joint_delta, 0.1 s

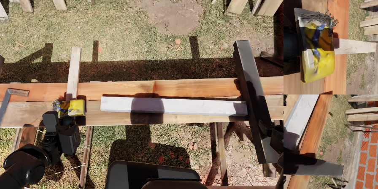R joints 11 -30 -42 -143 19 81 87, 358 -433 193, 75 30 -59, 37 -93 -1, 105. L joints -43 104 -78 -134 100 10 31, 373 389 43, 67 1 -74, 1 -100 0, 47. Camera 159 60 1014, 33 -1 -94, -2 -100 0

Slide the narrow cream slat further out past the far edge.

L493451527547515533509456
